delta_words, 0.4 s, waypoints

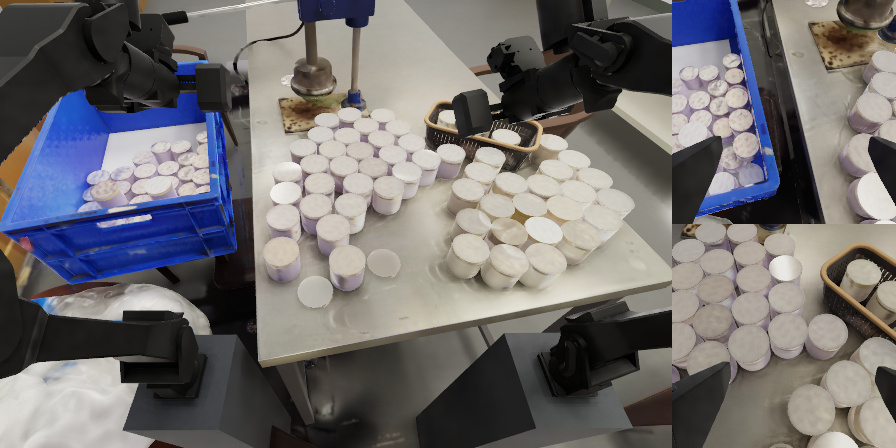R 249 320 492, -21 73 65, 95 -1 32, 86. L -247 283 492, -1 67 75, 100 1 1, 86. Camera 552, -1 77 63, 100 1 0

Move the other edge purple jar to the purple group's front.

R right 101 up 51 near 3 tipaway 7 cw 18 tipleft 2 open 1 L right 0 tipaway 0
